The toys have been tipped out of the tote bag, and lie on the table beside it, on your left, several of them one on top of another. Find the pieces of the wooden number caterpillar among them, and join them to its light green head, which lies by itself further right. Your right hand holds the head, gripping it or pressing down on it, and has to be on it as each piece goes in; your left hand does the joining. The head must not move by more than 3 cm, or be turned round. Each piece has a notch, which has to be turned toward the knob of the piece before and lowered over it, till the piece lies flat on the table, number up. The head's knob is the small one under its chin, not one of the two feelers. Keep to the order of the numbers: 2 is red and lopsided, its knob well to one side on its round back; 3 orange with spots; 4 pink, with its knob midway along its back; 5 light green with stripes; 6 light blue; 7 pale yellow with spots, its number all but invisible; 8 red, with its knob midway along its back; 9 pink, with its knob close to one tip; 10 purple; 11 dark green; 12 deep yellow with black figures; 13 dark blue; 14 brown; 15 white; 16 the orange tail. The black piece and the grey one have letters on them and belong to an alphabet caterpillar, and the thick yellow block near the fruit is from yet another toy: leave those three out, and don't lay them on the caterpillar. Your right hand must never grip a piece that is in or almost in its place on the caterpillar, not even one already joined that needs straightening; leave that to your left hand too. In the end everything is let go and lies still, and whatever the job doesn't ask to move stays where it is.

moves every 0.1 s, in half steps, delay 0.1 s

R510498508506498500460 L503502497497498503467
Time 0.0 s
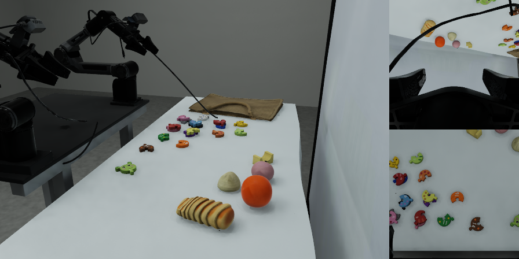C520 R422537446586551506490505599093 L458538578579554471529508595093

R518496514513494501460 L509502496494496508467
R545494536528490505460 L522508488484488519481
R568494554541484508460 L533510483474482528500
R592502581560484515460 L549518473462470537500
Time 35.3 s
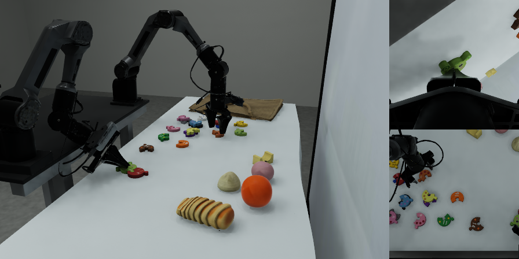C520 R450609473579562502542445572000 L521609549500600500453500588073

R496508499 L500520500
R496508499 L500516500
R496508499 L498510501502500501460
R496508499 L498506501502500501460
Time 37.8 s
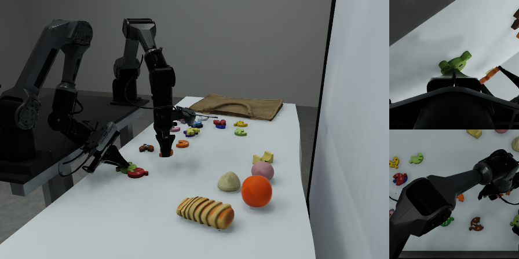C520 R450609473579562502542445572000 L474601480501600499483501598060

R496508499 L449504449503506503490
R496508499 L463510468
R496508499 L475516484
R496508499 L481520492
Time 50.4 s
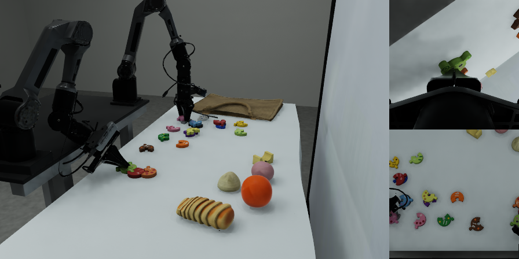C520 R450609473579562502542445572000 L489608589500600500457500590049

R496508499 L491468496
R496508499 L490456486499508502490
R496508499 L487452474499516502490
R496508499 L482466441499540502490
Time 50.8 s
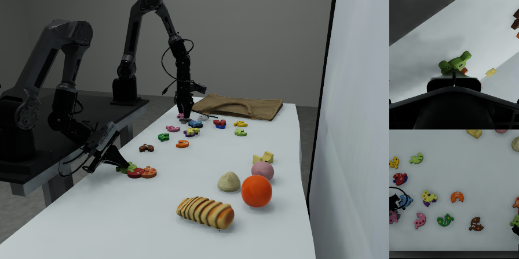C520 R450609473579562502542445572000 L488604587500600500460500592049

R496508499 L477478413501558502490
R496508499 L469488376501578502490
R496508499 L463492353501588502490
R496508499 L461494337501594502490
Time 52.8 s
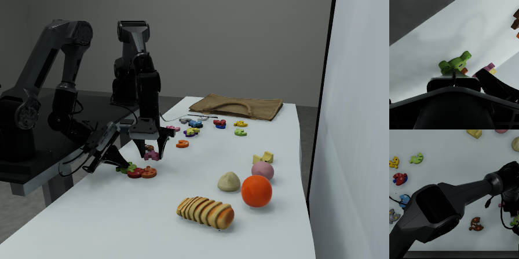C520 R450609473579562502542445572000 L467605480500600501598500482049

R496508499 L497510490
R496508499 L497506488
R496508499 L498502484
R496508499 L500496484
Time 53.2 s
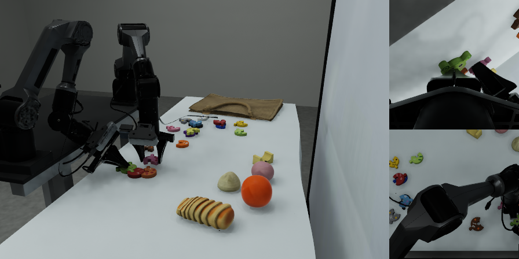C520 R450609473579562502542445572000 L467608480500600503598501481049

R496508499 L500492485
R496508499 L501488487
R496508499 L501488487
R496508499 L501488487
R496508499 L501488487
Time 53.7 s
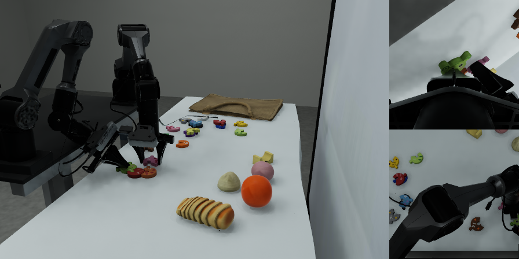C520 R450609473579562502542445572000 L467608480500600502598500481049

R496508499 L499490490
R496508499 L500492494
R496508499 L499494498
R496508499 L500496500
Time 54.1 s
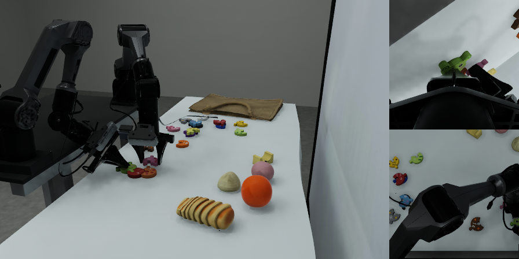C520 R450609473579562502542445572000 L467608479500600501598500481049

R496508499
R496508501
R496508501
R496508499 L497498497500496500490
R496508499 L494498493500492500490
R496508499 L494498493500492500490
R496508499 L495500495
R496508499 L498504501
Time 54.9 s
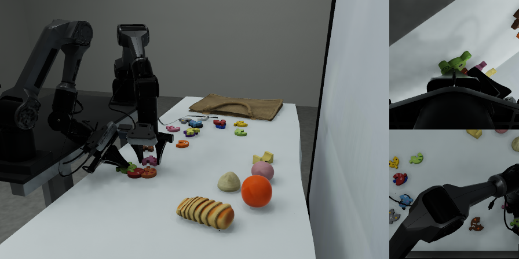C520 R450609473579562502542445572000 L466607477500600499599500483049

R496508499 L499504502
R496508499 L499506502
R496508499 L499508502
R496508499 L499510502
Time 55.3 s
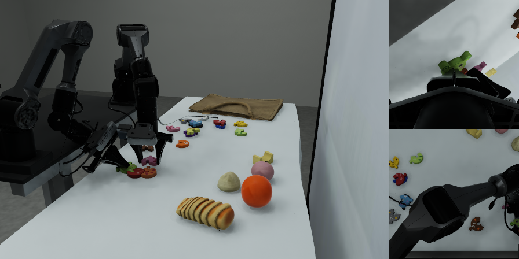C520 R450609473579562502542445572000 L466607477500600499599500484049

R496508499 L499510502
R496508499 L499512502
R496508499 L499512502
R496508499 L499510502
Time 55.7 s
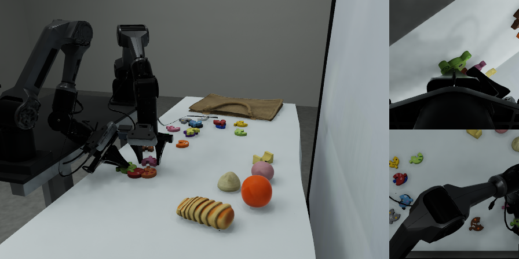C520 R450609473579562502542445572000 L466608477500600500599500484049

R496508499 L499508502
R496508499 L501506502
R496508499 L501506502
R496508499 L501504502
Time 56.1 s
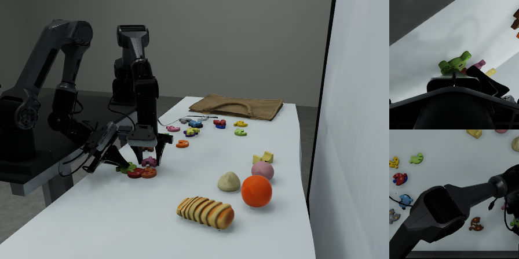C520 R450609473579562502542445572000 L466608478500600500599500484049

R496508499
R496508499 L500502500
R496508501 L501502498
R496508501
R496508499 L501502498
R496508499 L501504498
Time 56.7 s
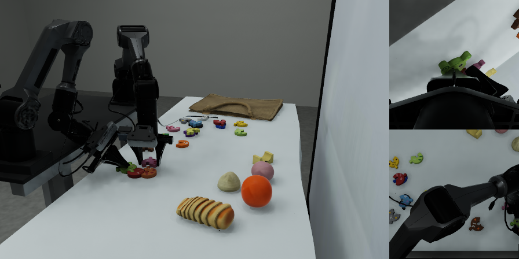C520 R450609473579562502542445572000 L466608477500600500599500484049

R496508499
R496508499 L499504498
R496508499 L500504500
R496508499 L500504500
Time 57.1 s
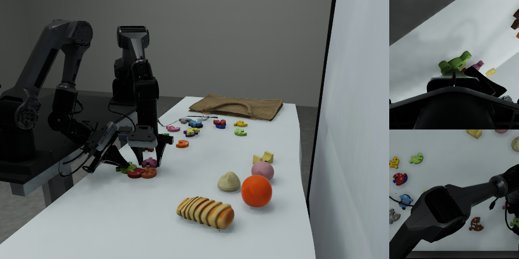C520 R450609473579562502542445572000 L466608476500600499599500484049

R496508499
R496508499 L500502500
R496508499
R496508499 L501498498
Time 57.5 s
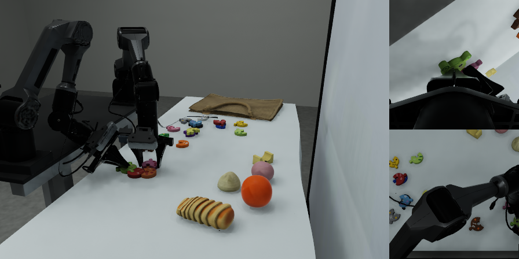C520 R450609473579562502542445572000 L466609476500600500599500484049

R496508499 L500500500
R496508499
R496508499
R496508499
R496508499
R496508499
R496508499
R496508499
R496508499
R496508499
R496508499
R496508499
R496508499
R496508499
R496508499 L500506500
R496508499 L500510500
R496508501 L500512500
R496508501 L499510498
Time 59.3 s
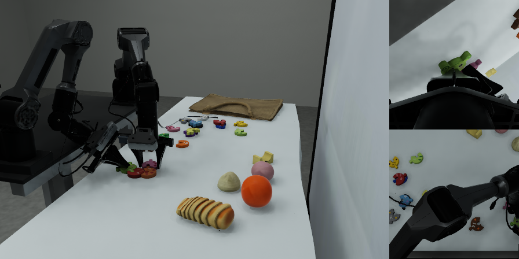C520 R450609473579562502542445572000 L466610476500600501599500484049

R496508499 L501506498498500499514
R496508499 L501504498498500499508
R496508499 L501504498498500499505
R496508499
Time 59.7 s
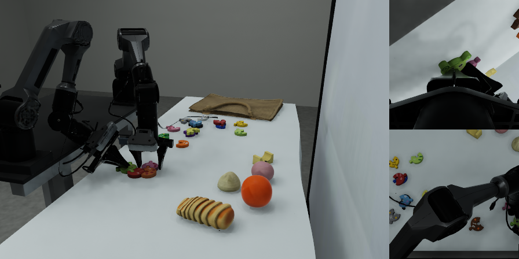C520 R450609473579562502542445572000 L466611476500600501599500485056

R496508499
R496508499
R496508499
R496508499 L501486504
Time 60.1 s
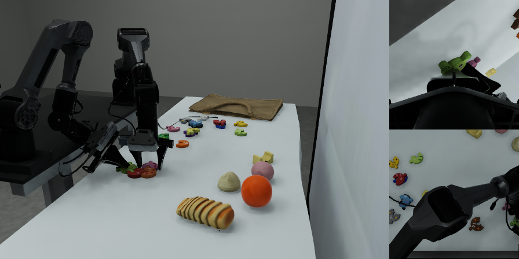C520 R450609473579562502542445572000 L466611476500600500599500485056

R496508499 L501468502
R496508499 L511456511502492499500
R496508499 L522450521500484500500
R496508499 L548464547502462501518
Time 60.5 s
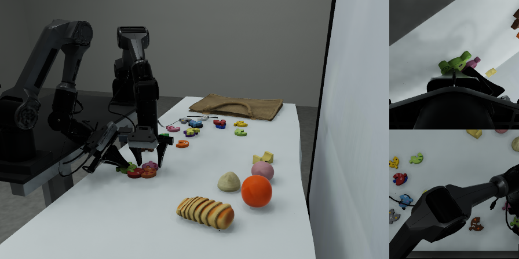C520 R450609473579562502542445572000 L467606477501600499599499489060

R496508501 L570482568502444501518
R496508499 L601492593501426502509
R496508499 L618496610500416500500
R496508499 L630494617498410499500
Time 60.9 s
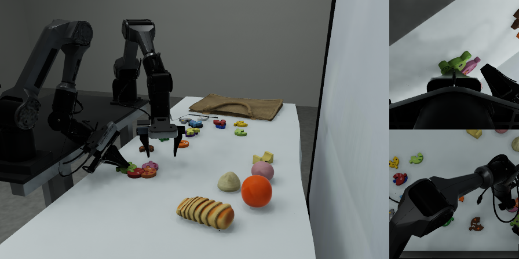C520 R450609473579562502542445572000 L479605490499600501597500523073

R496508499 L633492620498408499500
R496508499 L633492620498410499500
R496508499 L632492622498410499500
R496508501 L632492622498410499500
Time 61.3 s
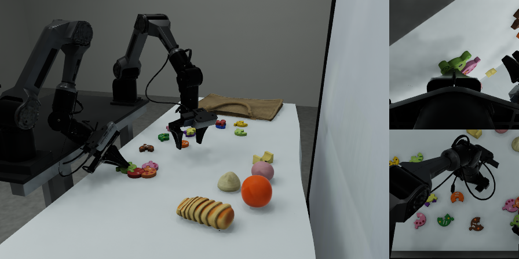C520 R450609473579562502542445572000 L503605513499600501568500573073

R496508501 L630492625498410499500
R496508499 L628492625498410499500
R496508499 L630490625498410499500
R496508499 L620494619498410501500
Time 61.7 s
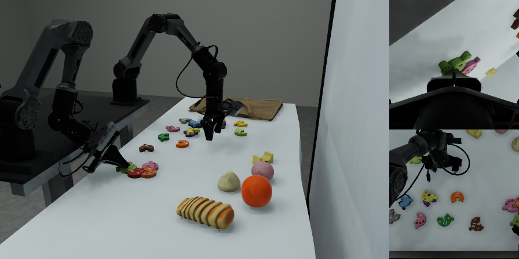C520 R450609473579562502542445572000 L523604531501600500529500596073

R496508499 L609496614499412504500
R496508499 L588496597499422504500
R496508499 L570494579499432504500
R496508499 L547494552499452504500
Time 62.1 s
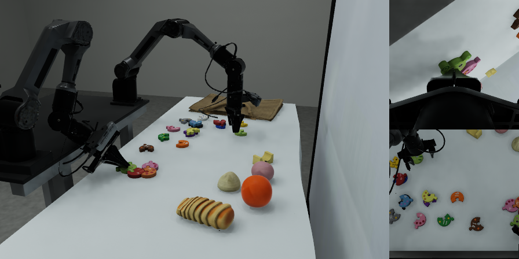C520 R450609473579562502542445572000 L539604548501600500483500599073

R496508499 L532494535499466504500
R496508499 L515504519501482504500
R496508499 L509514512501492502500
R496508499 L506516509
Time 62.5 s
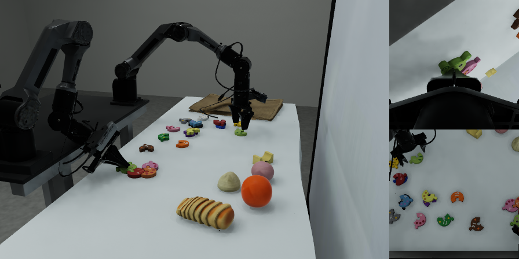C520 R450609473579562502542445572000 L543605552500600500470500595073

R496508499 L506512509
R496508499 L506506507
R496508499 L510500506
R496508499 L509498504
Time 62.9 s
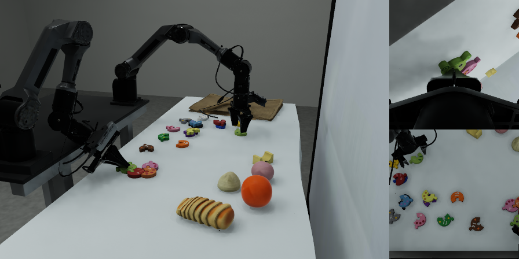C520 R450609473579562502542445572000 L542607553499600501470499595073

R496508499 L509496504
R496508499 L509496504
R496508499 L510496506
R496508499 L507496504
R496508499 L503498503
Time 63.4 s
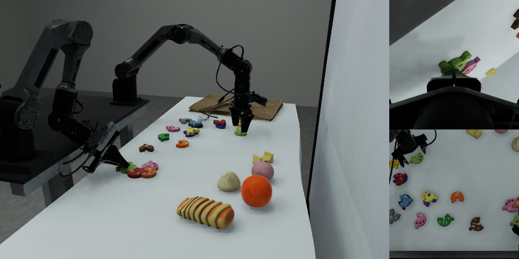C520 R450609473579562502542445572000 L543607553500600501469499595073

R496508499
R496508499
R496508501
R496508501
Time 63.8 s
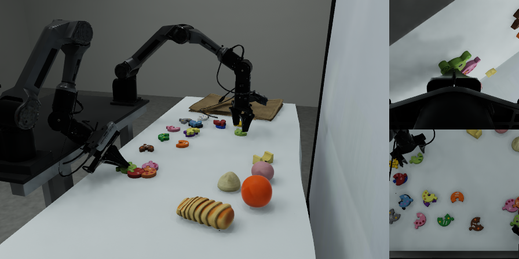C520 R450609473579562502542445572000 L544607553500600501469499595073

R496508499
R496508499 L501508498
R496508499 L503516497
R496508499 L503522497
R496508499 L501524498
R496508499 L503520497
R496508499 L503514497
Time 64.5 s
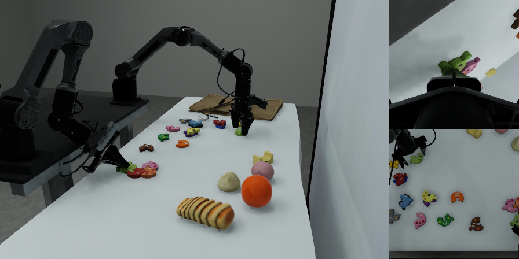C520 R450609473579562502542445572000 L543611554498600501469499595073

R496508499 L503506497497500497460
R496508499 L504502499497500497460
R496508499 L502502499499500498460
R496508499 L500502500500500500460
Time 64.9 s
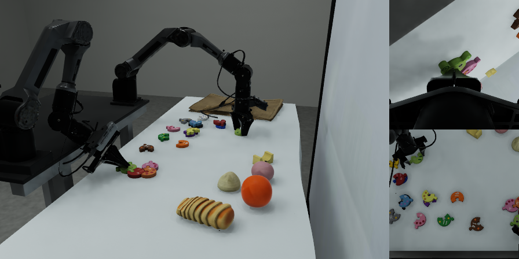C520 R450609473579562502542445572000 L544611553499600500469499595060

R496508499 L500502500500500500460
R496508499 L498484501
R496508499 L498466501
R496508499 L487454491500508500490
R496508499 L479446483500516500490
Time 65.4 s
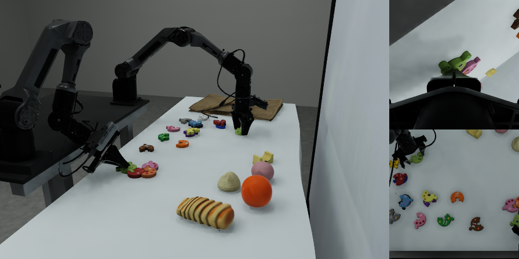C520 R450609473579562502542445572000 L544609553500600500469500595060

R496508499 L452460461501534502490
R496508501 L431478444502550501490
R496508501 L404492420502566501490
R496508499 L390496405502576499490
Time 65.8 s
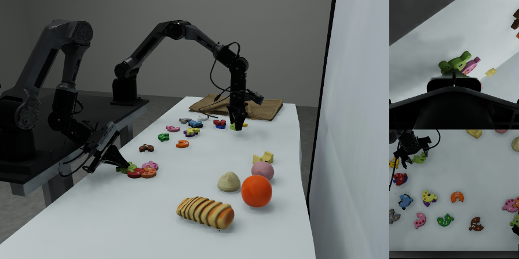C520 R450609473579562502542445572000 L535604546498600501491499600060

R496508499 L383496394499582496490
R496508499 L381494393499582496490
R496508499 L381494393499582496490
R496508499 L379494393499580496490
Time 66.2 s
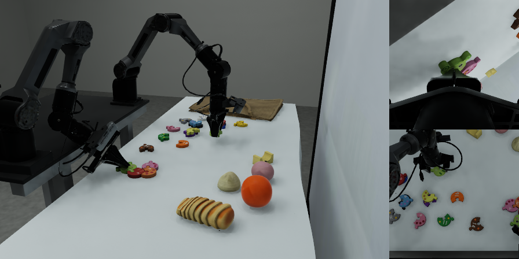C520 R450609473579562502542445572000 L515604529499600501537500593060

R496508499 L377494394499580496490
R496508499 L377494396499580498490
R496508499 L375492396499582498490
R496508499 L375492396499582498490
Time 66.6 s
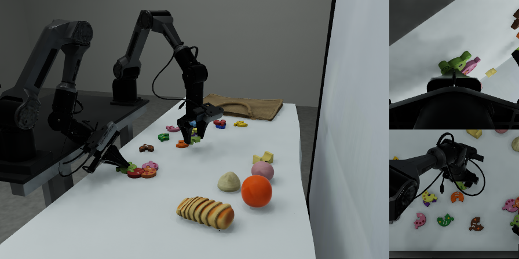C520 R450609473579562502542445572000 L492604509499600501578500563060

R496508499 L379492404499580498490
R496508499 L388490412501578498490
R496508499 L406492427502568499490
R496508499 L421494442504560499490
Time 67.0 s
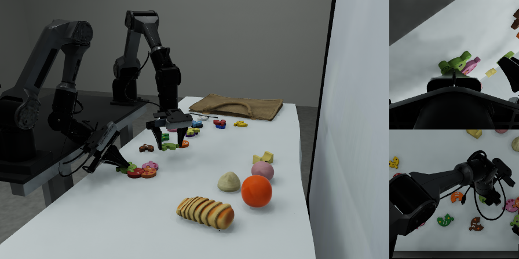C520 R450609473579562502542445572000 L476603494501600499596500529060

R496508499 L445496463504542501490
R496508499 L463498477504530501490
R496508499 L480508487502516501490
R496508499 L487516491502508499490
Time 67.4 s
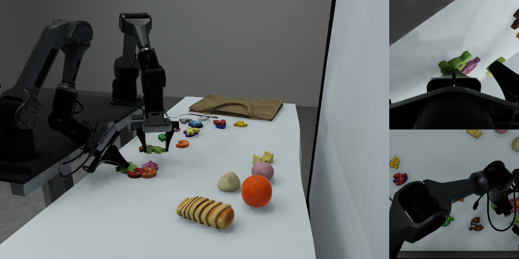C520 R450609473579562502542445572000 L470603489500600499599500510060

R496508499 L492520492
R496508499 L492520492
R496508499 L495516489
R496508499 L497512488
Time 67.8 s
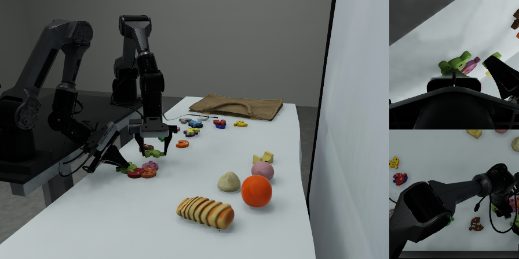C520 R450609473579562502542445572000 L468606489499600501600500509060

R496508499 L497506490
R496508501 L498502492
R496508501 L498500492
R496508499 L496500493
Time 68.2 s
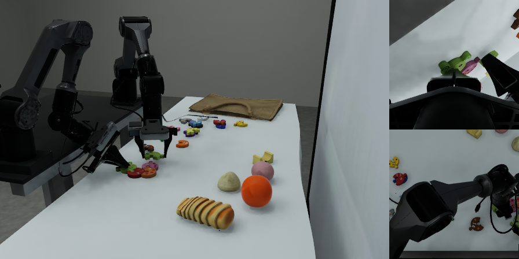C520 R450609473579562502542445572000 L468607489499600501600500509060

R496508499 L497500495
R496508499 L498500494
R496508499 L499500498
R496508499 L499500498
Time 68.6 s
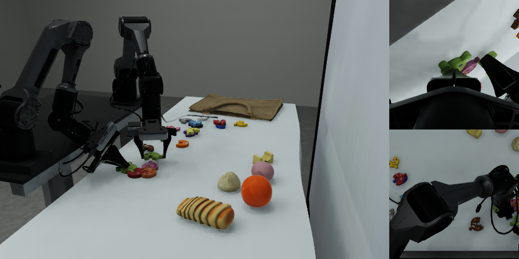C520 R450609473579562502542445572000 L468607488500600501600500509060

R496508499 L500500500
R496508499
R496508499
R496508499
R496508501
R496508499 L499500498
R496508499 L497500497
R496508499
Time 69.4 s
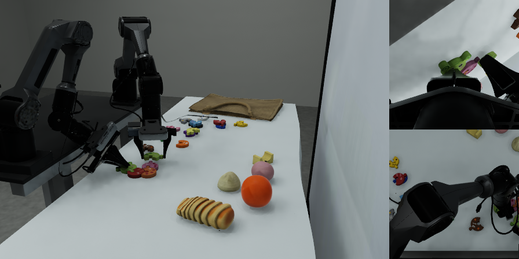C520 R450609473579562502542445572000 L468607488500600500600500509060

R496508499 L498502499
R496508499
R496508499 L499504502
R496508501 L498504501
R496508501 L500506500
R496508499 L501508502
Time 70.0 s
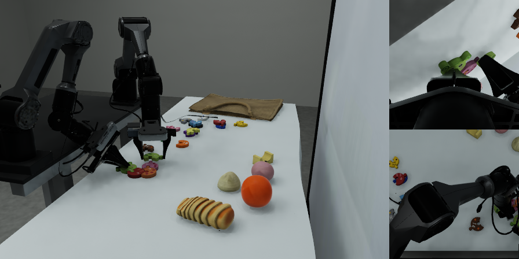C520 R450609473579562502542445572000 L468608487500600501600500509060

R496508499 L500506500
R496508499 L500504500
R496508499 L500504500
R496508499 L500504500
R496508499 L499504498
R496508499 L501504498
R496508499 L501504498
R496508499 L501504498
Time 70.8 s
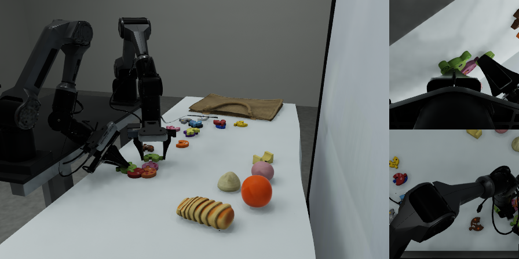C520 R450609473579562502542445572000 L468608487500600500600500509060

R496508499 L499506498
R496508499 L499506498
R496508499
R496508501 L501498498
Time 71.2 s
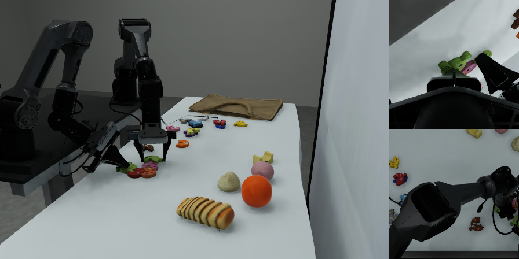C520 R450609473579562502542444572000 L468610487500600501600500509060

R496508501 L501498498
R496508499
R496508499 L500496500
R496508499 L500494500
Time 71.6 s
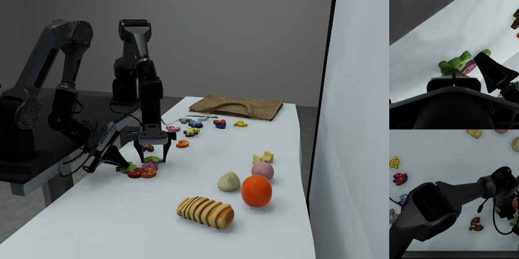C520 R450609473579562502542444572000 L468610487500600501600500509060

R496508499 L499494498
R496508499 L500494500
R496508499 L500494500
R496508499 L500494500
R496508499 L500494500
R496508499 L500496500
R496508499
R496508501
R496508501
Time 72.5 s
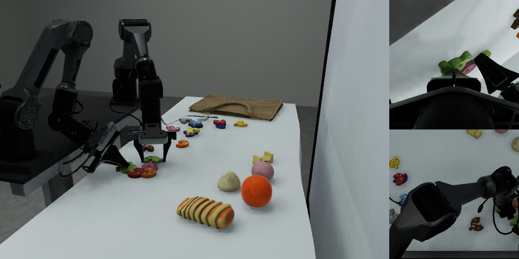C520 R450609473579562502542444572000 L468610486500600500600500509060

R496508499
R496508499
R496508499 L500504500
R496508499 L500506500
R496508499 L500508500
R496508499 L501508502
R496508499 L500508500500500500514
R496508499 L500508500500500500508
R496508499 L500508500500500500505
R496508499 L500508500
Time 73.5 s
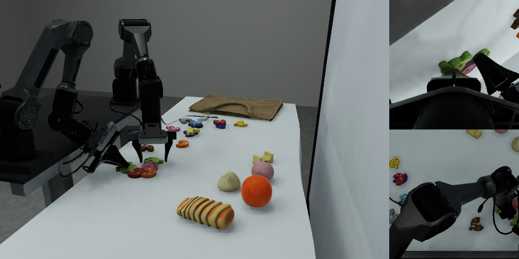C520 R450609473579562502542444572000 L468610486500600500600500509068

R496508499 L500508500
R496508501 L499508502
R496508501 L499506502
R496508499 L499488502
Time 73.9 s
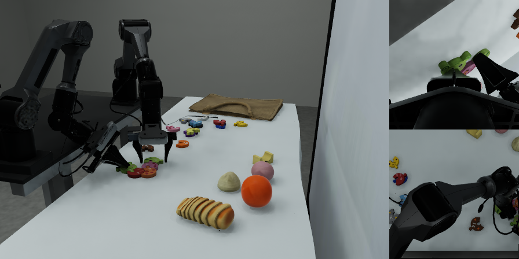C520 R450609473579562502542444572000 L468610486500600500600500509068

R496508499 L499472504
R496508499 L505460517
R496508499 L510448528
R496508499 L522454560502504501494
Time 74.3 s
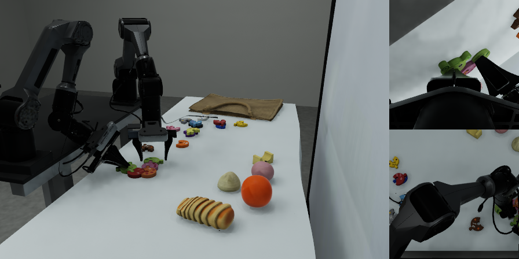C520 R450609473579562502542444572000 L468606487501600499600499509068

R496508499 L535464586502506501494
R496508499 L549480622502508499500
R496508499 L558490642499508498500
R496508499 L563496651499510498500
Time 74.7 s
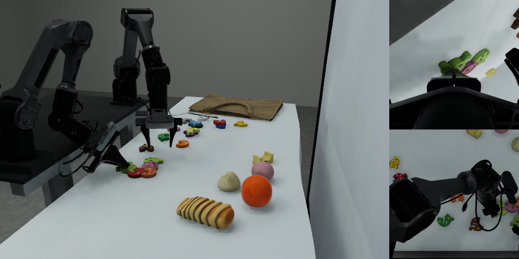C520 R450609473579562502542444572000 L475602508499600501600501505062

R496508499 L564496655499510498500
R496508499 L564496657499512498500
R496508499 L565496659497512497500
R496508501 L563496659497512497500
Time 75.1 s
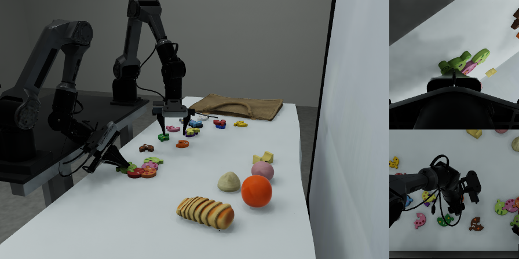C520 R450609473579562502542444572000 L486602535499600501600501501062

R496508501 L563496659499512496500
R496508499 L558494650499512498500
R496508499 L554494643499512498500
R496508499 L544494619499512498500
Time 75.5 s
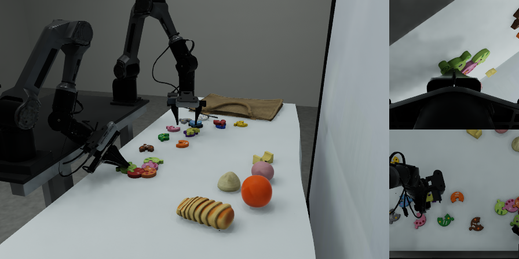C520 R450609473579562502542444572000 L495602560499600500600501497062

R496508499 L534494599501510498500
R496508499 L522492567502508499500
R496508499 L514492546
R496508499 L511502526
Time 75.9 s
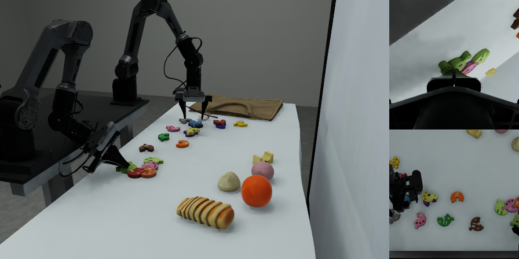C520 R450609473579562502542444572000 L499602571500600500600501493062

R496508499 L512510515
R496508499 L512512507
R496508501 L512514505
R496508499 L509508504
